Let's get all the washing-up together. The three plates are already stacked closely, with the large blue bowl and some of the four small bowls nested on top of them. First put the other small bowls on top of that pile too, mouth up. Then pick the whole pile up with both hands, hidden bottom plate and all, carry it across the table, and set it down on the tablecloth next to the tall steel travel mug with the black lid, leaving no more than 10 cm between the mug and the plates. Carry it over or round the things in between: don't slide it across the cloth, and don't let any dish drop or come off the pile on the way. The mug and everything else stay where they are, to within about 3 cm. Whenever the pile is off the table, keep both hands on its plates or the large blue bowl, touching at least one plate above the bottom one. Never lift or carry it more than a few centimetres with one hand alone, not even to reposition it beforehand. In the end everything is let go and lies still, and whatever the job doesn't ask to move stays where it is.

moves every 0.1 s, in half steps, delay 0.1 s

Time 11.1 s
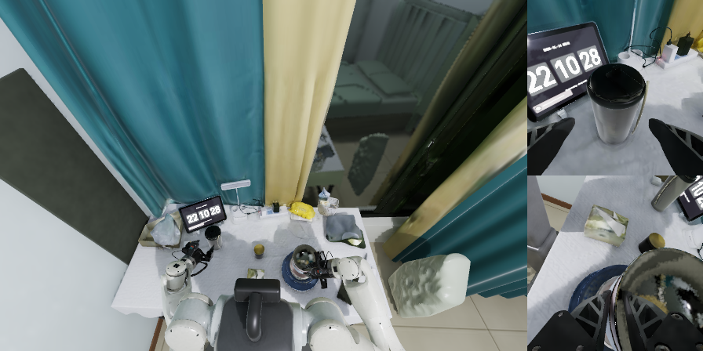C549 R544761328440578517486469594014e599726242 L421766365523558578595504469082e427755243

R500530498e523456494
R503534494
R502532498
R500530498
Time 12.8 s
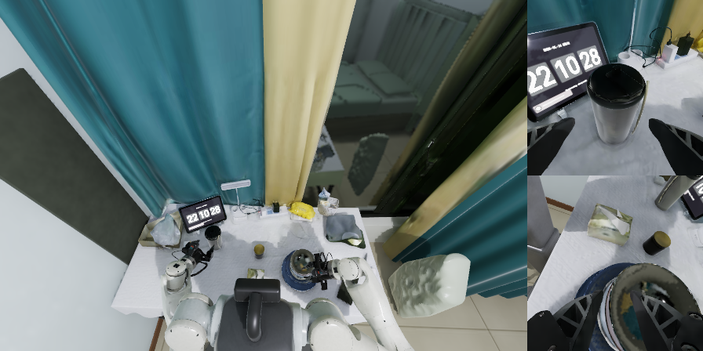C549 R546761328439578515486472595033e604717243 L421766365523558578595504469082e427755243

R554432580e546432569
R548456565
R534470546
R516484522
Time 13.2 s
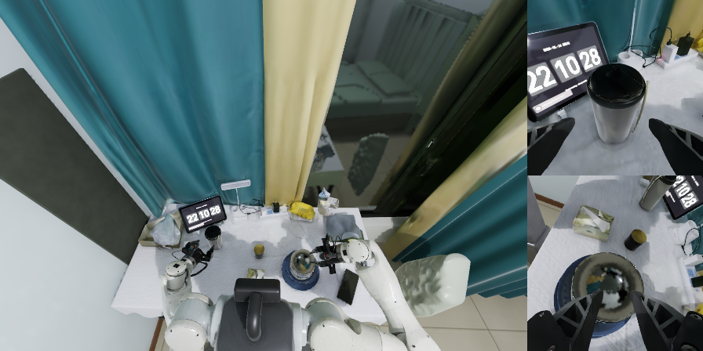C549 R554749340440578516486470595033e610708254 L421766365523558578595504469082e427755243

R507494509
hold
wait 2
R498500502500506504500e498504496
R493498511496520518500e495512487
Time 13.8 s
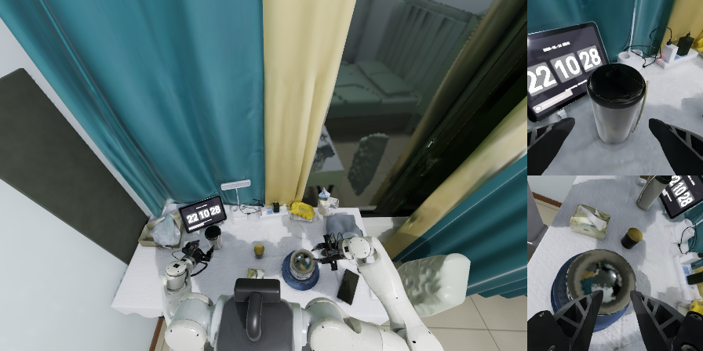C549 R555748342439578516487470595033e611707255 L421766365523558578595504469082e427755243

R490496525489538533500e490522479
R500500538482556544500e485528472
R519508548475572554500e479534464
R543528548464582557500e474538455
